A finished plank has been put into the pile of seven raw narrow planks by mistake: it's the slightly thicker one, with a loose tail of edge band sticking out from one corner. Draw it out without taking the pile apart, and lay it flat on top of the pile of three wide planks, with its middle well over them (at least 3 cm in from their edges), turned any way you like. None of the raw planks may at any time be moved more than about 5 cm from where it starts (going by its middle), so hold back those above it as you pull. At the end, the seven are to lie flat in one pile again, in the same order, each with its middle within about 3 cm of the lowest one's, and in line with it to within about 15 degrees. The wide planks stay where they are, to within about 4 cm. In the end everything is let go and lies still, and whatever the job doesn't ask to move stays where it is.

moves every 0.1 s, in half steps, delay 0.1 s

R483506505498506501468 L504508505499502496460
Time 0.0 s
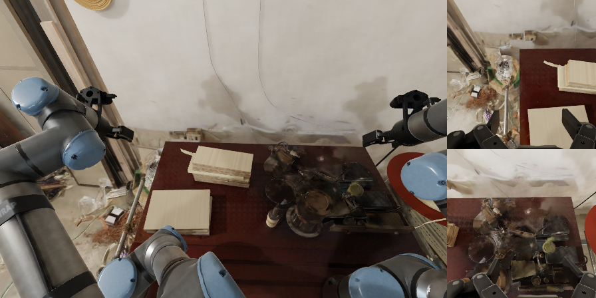C548 R624628367504589546600499494088 L410627375503588547600500495088

R464512512499510502468 L505516511497502490460
R424524524497522505468 L510532522493506483460
R391536535496532507490 L514546529491508474490
R357546546492542508475 L522564540486512464460
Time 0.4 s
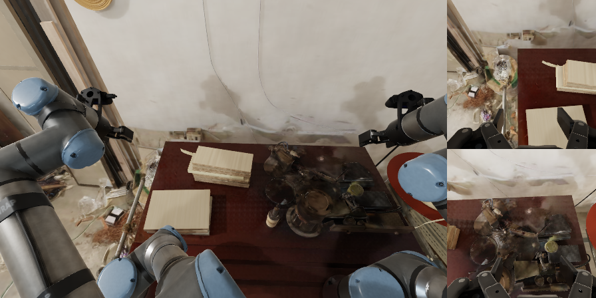C548 R620629368505589546599500490073 L411629377506588546600496494070

R336554552493550510490 L526576549484514457474
R321558557491554511500 L528584555482516451488
R311558559491558513500 L531588558481516447489
R307560558491560513500 L531590560479518446500
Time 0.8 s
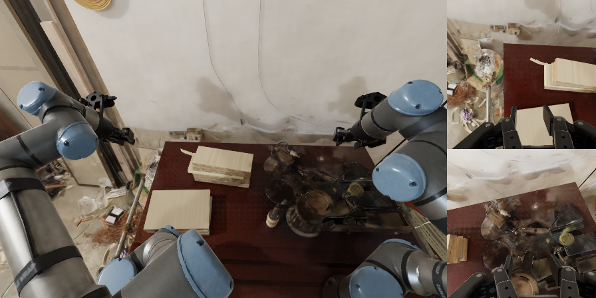C548 R601635374510591541596503471056 L413637382523589540597479489039

R305560559491562513500 L531590560478518444500
R305560559491564513500 L531588560478518444500
R305562559491564513500 L531588560478518444500
R305562559489564513500 L531586560480518443500
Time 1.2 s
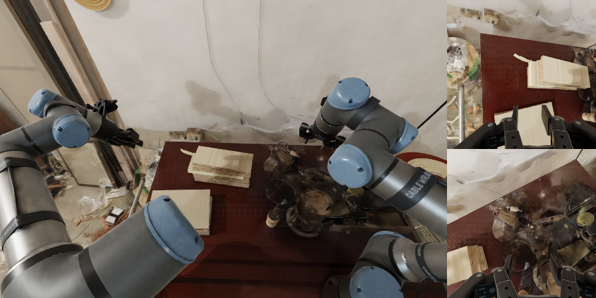C548 R579642381514593534585506447056 L417648389546584529589457485037

R305562559489566513500 L531586560480518443500
R305562559489566513500 L531586558479518441500
R305564559489566513500 L531586558477518442500
R303564559489566513500 L529586558477518442500
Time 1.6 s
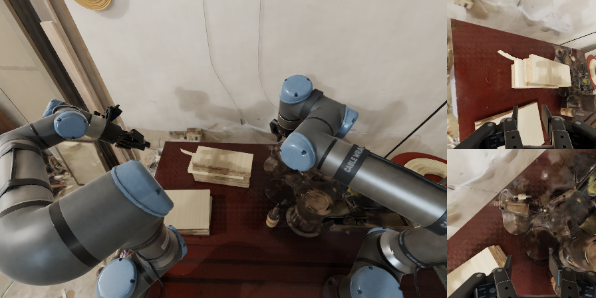C548 R555650389517595526567508426056 L421659396566572518575436484037

R303564559489566513500 L529584558478518444500
R303564559490566515500 L529586558478518444500
R303564559490564515500 L529586560480518443500
R303564559490564515500 L529588560480518443500
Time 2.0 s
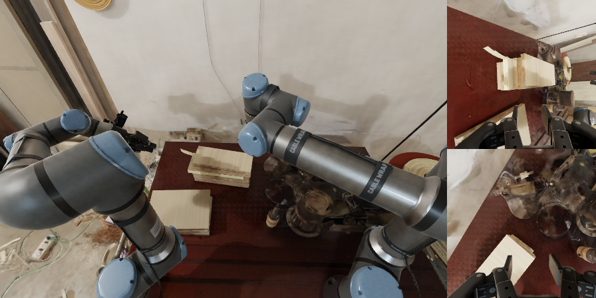C548 R532657396517597517544508410056 L424669403583556506556418485037

R303564559489564513500 L530588562480518443500
R305564559489562513500 L534596561478518444500
R305564559489562513500 L538602562478518444500
R304568557491556511500 L547610555479516446500
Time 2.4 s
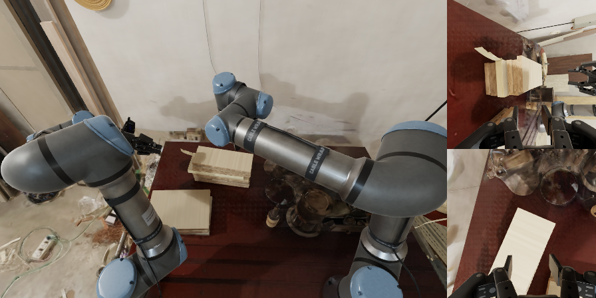C548 R509664403515599508518506402056 L428680410594535495534407490037

R305572554491552511500 L554616551480514450500
R307578552492544508500 L561618541484512459500
R308584548494538508500 L567620533486510466500
R319588542495530505500 L568610520491508476500
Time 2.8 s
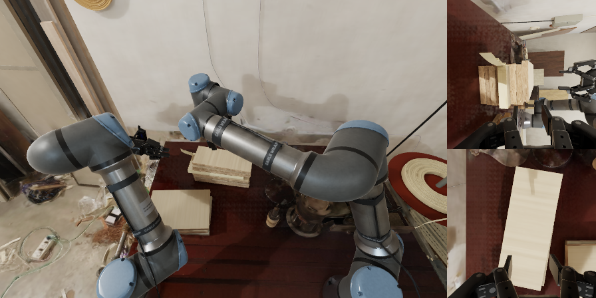C548 R486672410511599502496502400056 L434693416598514487513401496037

R327590536497522505500 L566598513493506481500
R358580527497514503500 L555578505497504488500
R385570520499510502500 L546562502498502492500
R423548513 L531542500
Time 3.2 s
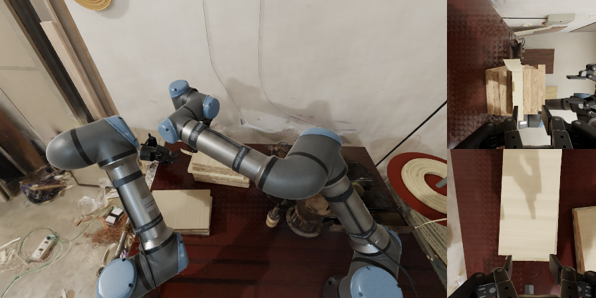C548 R465683415509600499485501401056 L441705418599505484505400499037

R452532507 L520526498
R474518503 L512516499
R487510499 L506508500
R493504498 L504504501
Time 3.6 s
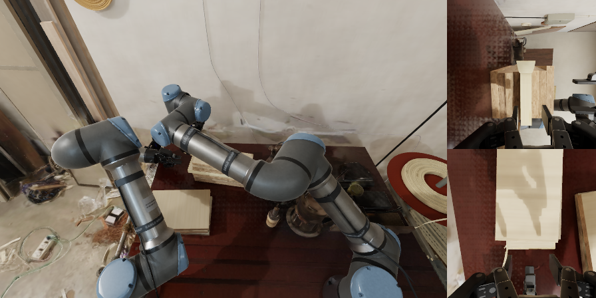C548 R458687417509600499483500401056 L444709418599503484503400499037

R496502499
hold
hold
hold
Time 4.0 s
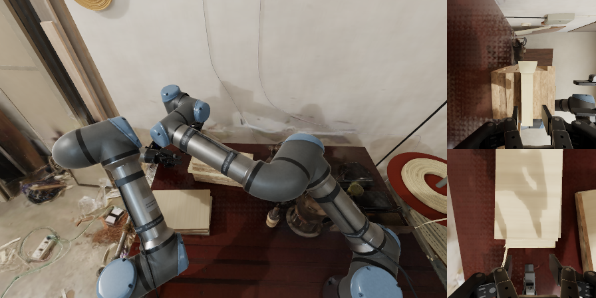C548 R458687416509600499483500401056 L444709418599503484503400499037

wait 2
R501512498 L513500496
R501522498 L531502491
R503544495 L551504488
R505558495 L564502484
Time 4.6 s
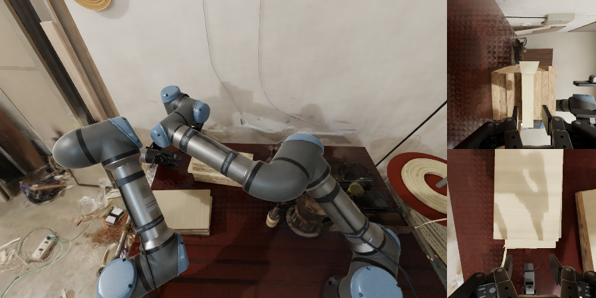C548 R458689416509600499483500401056 L446710418599503484503400499037

R505562495 L565502486
R505562495 L561500487
R503558495 L553500489
R501552498 L547498491
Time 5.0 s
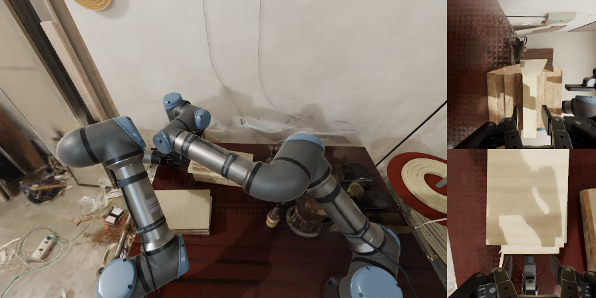C548 R458696416509600499483500401056 L453710416599503484503400499037

R503548497 L543498492
R504544499 L542498493
R510536497 L531498493
R514528498 L522498496
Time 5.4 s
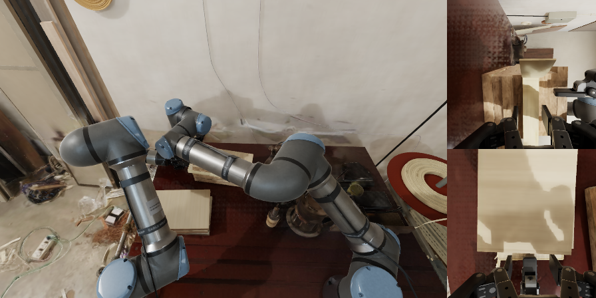C548 R458703415509600499483500401056 L459710415599503484503400499037

R512518499 L513498496500500500463
R510506499 L506496498500500500463
R506502500 L504496499500500500463
R504498501
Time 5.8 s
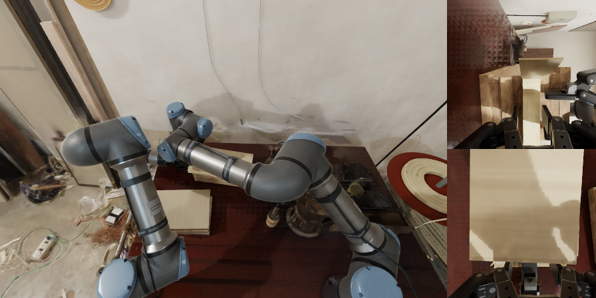C548 R459706415509600499483500401056 L461710415599503484503400499032

R502498501 L500498500500500500474
R503496503 L500498500500500500477
R503496503 L500498500500500500477
R502496501 L500498500500500500477
hold
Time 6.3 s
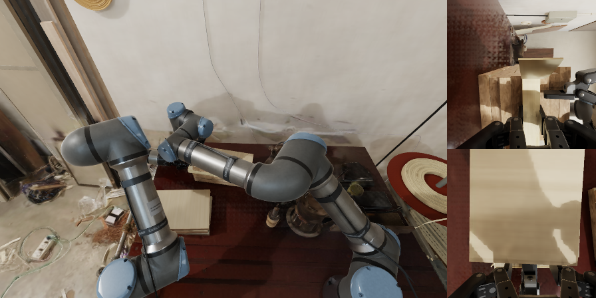C548 R460706415509600499483500401056 L461710415599503484503400499023

hold
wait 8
L486502502
L474502505
L462500506
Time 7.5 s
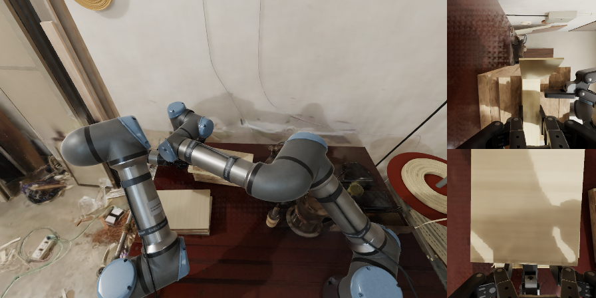C548 R460705415509600499483500401056 L461710415599503484503400499023

L453502509
L462502506
L472502504
L482502503500500500514
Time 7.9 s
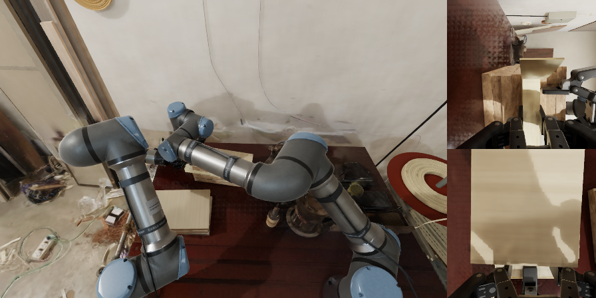C548 R460705415509600499483500401056 L457710416599503484503400499023

L490502501500500500512
L494502502500500500512
L496502501500500500512
L496502501500500500511
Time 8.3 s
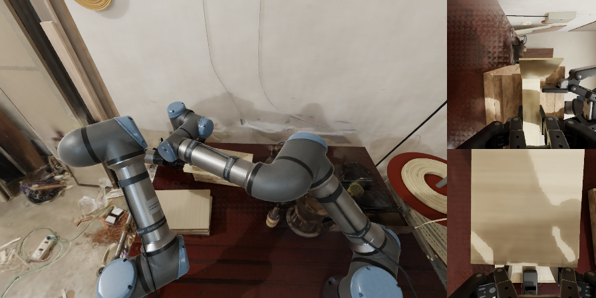C548 R460705415509600499483500401056 L455710416599503484503400499030

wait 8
L506498498
L514498498
L520498497
L526498495
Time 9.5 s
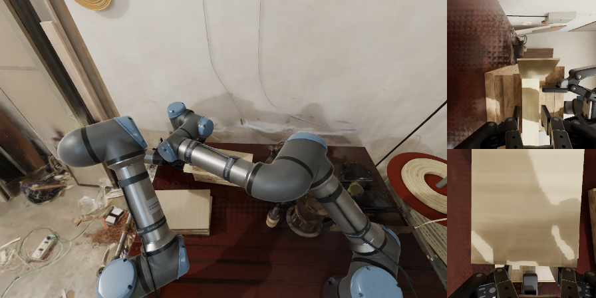C548 R460705415509600499483500401056 L455710416599503484503400500035

L520498497
L516498498
L510498499501500502465
L506498500501500502465
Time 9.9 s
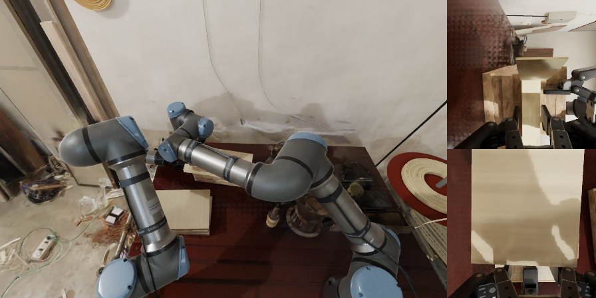C548 R460705415509600499483500401056 L457710416599503484503400499035

L504498499501500502465
hold
L502498499500500500475
L502498499500500500477
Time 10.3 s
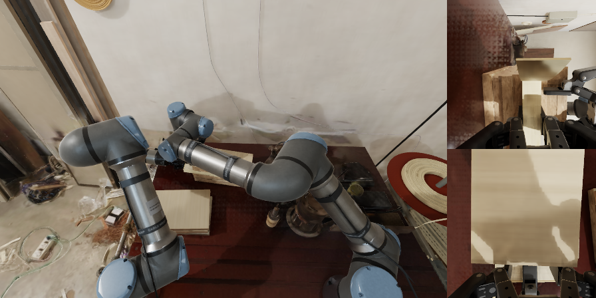C548 R460705415509600499483500401056 L458710416599504484504400499023

L502500499500500500477
L500500500500500500477
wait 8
L488500501
L476500505
L457500508
L439500511
L414500514
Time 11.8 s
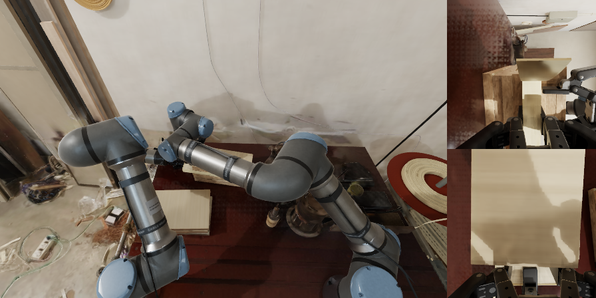C548 R460705415509600499483500401056 L456710416599504484504400499023

L397500517
L381500519499500498490
L373500521
L367498523
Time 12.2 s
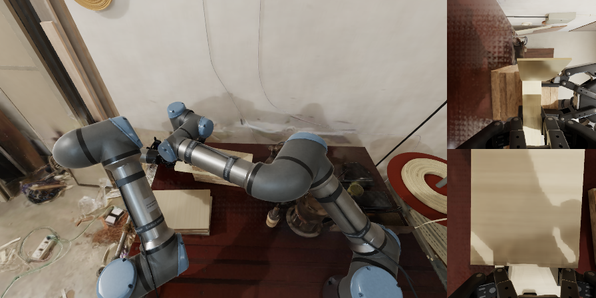C548 R460705415509600499483500401056 L444710418599504484504400499024

L365498521
L365498521499500496490
L365498521
L365498521
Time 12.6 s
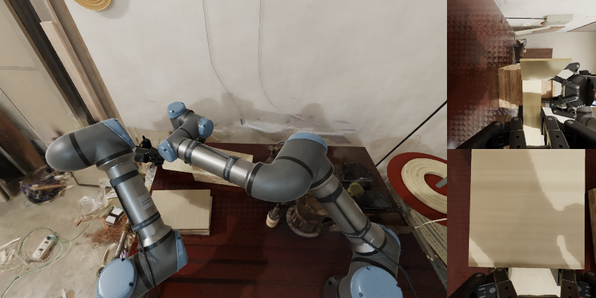C548 R460705415509600499483500401056 L429710421599503483503400499023

L365498521
L365498521499500496490
L365498521
L367494521
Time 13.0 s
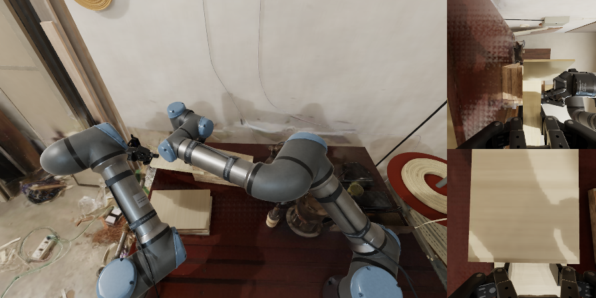C548 R460705415509600499483500401056 L412709423599502483502400500024

L369490520
L386490517
L402490515
L432492509
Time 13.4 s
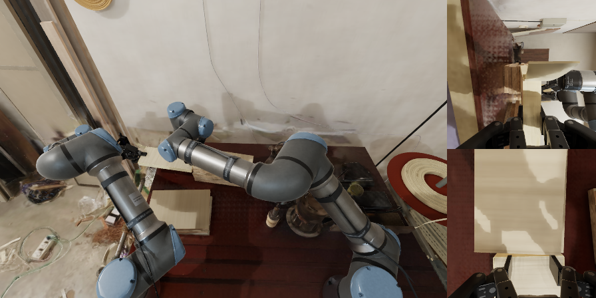C548 R460705415509600499483500401056 L397708426599501483501400500024

L458494506
L478498502
L490500501
L496500499
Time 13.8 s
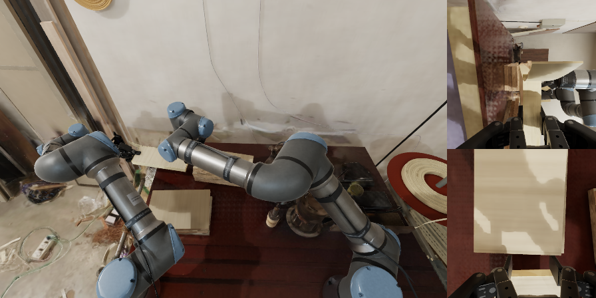C548 R460705415509600499483500401056 L390707427599501483501400500023

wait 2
L504500499
L504500499
R498480501 L501498481
R498458501 L498492463
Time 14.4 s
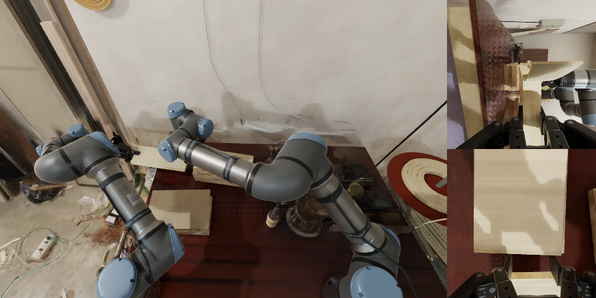C548 R460705415509600499483500401056 L390708427599500483500400500023

R500414500 L492482426
R502374499 L486474390
R533358485 L485468359
R567354471 L489466335500498500490
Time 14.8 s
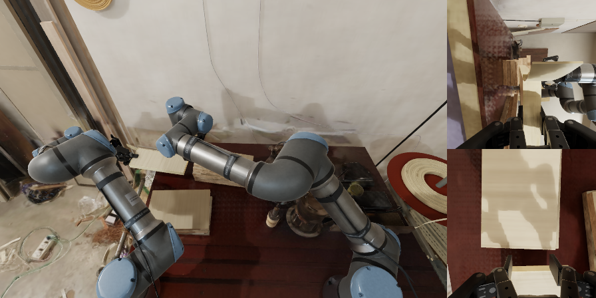C548 R460697415509600498483500401056 L389706419599500483500400500023

R605376452 L502466321500496500490
R637402441 L512468314500494500490
R657424431 L533472312501490502490
R668438426 L550476314501488502490
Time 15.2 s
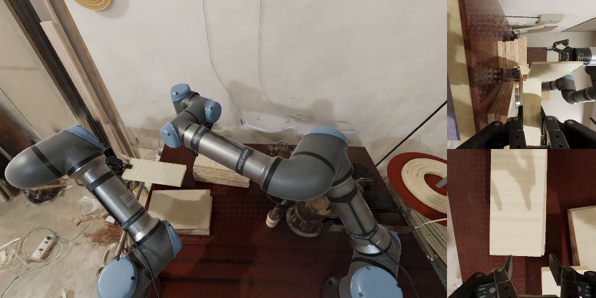C548 R470682410509600499483500401056 L389702399599500485500400500024

R676444424 L572484320501484504490
R677448421 L591488327501482504490
R676452424 L604498336501480504490
R672454425 L612504344501480504490
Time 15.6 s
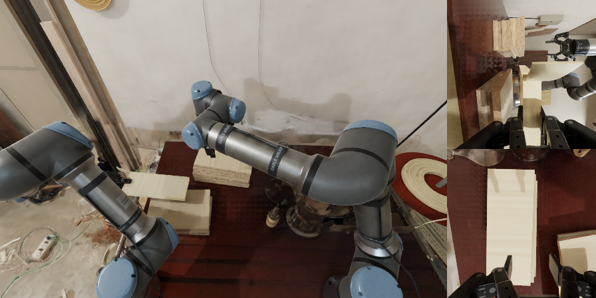C548 R491675401509600499483500401056 L396700377600501491501400500024

R648462436 L599528371501482502490
R624468447 L581548396501486502490
R585478464 L555558431501490502490
R552486477 L534558457501494502490
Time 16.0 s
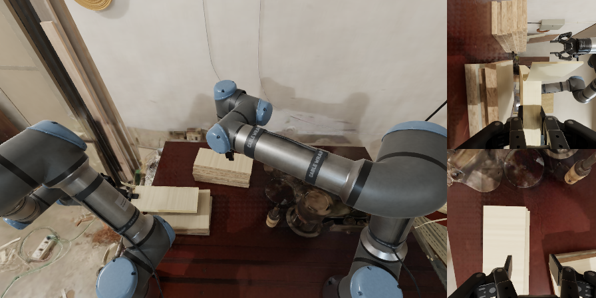C548 R509670393509600499483500401056 L408703360600502498502400500024

R528492488 L517554479
R513496494 L507550490
R506498498 L503538495
L499526498
